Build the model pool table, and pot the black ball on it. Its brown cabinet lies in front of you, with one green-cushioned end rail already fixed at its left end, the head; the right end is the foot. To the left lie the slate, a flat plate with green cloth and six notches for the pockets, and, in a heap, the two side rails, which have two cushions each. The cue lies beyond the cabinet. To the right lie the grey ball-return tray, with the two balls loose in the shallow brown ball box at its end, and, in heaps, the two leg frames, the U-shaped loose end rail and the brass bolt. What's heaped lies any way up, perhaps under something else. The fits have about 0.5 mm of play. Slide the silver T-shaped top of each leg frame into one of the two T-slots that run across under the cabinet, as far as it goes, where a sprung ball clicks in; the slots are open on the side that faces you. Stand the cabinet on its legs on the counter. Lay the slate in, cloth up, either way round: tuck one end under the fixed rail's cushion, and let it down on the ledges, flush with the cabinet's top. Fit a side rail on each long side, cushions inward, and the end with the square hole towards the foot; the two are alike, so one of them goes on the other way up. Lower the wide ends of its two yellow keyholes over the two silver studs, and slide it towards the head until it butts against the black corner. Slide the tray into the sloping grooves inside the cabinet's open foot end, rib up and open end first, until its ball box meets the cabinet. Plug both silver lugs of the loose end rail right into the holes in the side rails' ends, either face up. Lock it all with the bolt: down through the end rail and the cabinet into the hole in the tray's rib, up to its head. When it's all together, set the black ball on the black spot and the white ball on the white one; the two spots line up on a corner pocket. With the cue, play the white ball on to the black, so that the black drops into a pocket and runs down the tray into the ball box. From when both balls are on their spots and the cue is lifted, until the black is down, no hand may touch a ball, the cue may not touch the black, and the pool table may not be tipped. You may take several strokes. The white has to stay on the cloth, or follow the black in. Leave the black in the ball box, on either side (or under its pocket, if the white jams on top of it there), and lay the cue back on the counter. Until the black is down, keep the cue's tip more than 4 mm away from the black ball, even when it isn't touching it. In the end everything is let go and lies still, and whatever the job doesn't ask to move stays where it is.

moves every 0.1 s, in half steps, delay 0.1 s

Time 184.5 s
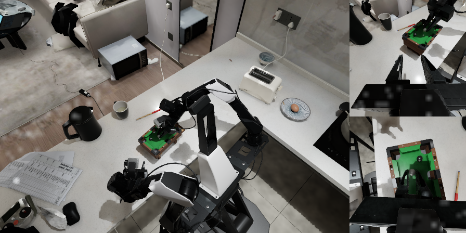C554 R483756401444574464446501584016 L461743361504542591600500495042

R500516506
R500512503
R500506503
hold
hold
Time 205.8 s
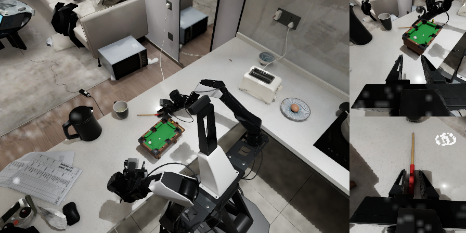C554 R477787461418557499499501600032 L461743361504542591600500495042

R531414506
R552430505
R562446501
R544468502
R518482502
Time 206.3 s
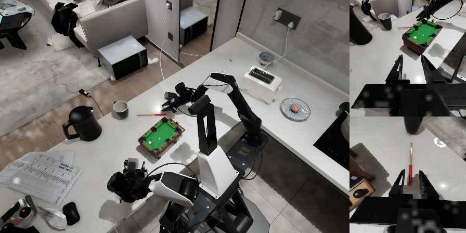C554 R486772461416554499499500600032 L461743361504542591600500495042

R503496500
hold
hold
hold
hold
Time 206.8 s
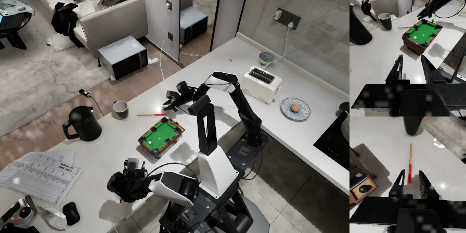C554 R486771461416554499499500600032 L461743361504542591600500495042

hold
hold
hold
hold
hold
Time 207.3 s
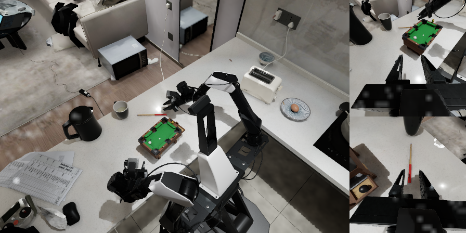C554 R486771461416554499499500600032 L461743361504542591600500495042

hold
hold
hold
hold
hold
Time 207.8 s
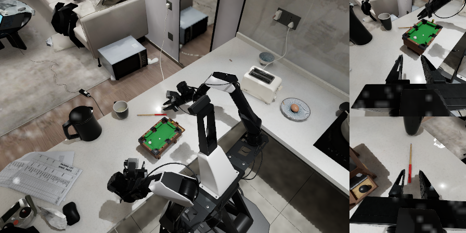C554 R486771461416554499499500600032 L461743361504542591600500495042

done
